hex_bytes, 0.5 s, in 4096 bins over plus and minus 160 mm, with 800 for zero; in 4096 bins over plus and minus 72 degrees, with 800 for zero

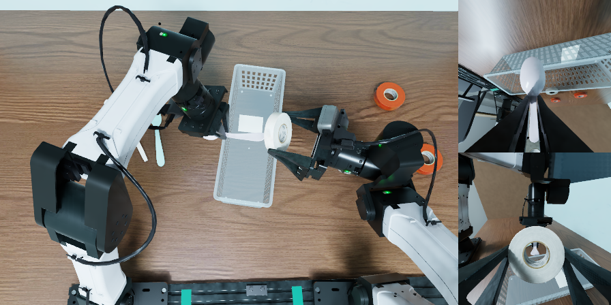R 94 554 234, -93 4 36, 36 2 93, 73. L -13 636 272, 43 88 -18, 36 1 93, 13. Camera 792, 0 94 34, 100 0 0

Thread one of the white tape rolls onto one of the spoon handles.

6F37CF87D8017FC801753800800800800800800FFF
